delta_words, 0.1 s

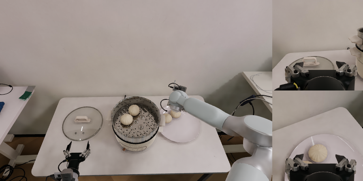R 278 870 651, 21 87 45, 90 0 -43, 89. L -312 836 397, -8 24 97, 100 6 6, 90. Camera 1001, 0 73 68, 100 0 0

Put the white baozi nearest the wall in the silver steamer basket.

R right 1 down 17 near 1 cw 1 open 1
